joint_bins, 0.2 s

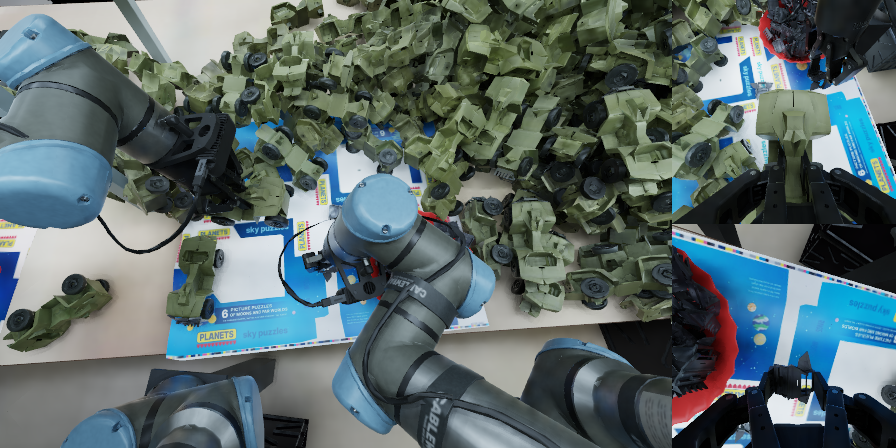R joints -31 -90 -131 -40 95 218, 315 19 93, -3 19 -98, -37 91 19, 54. L joints -74 -78 -120 -79 70 109, 400 186 200, -4 -38 -92, -100 4 3, 19. Camera 188 2 683, 34 2 -94, 7 -100 0

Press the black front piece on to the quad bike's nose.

100 155 108 156 159 149 40 148 129 116 89 88 175 0
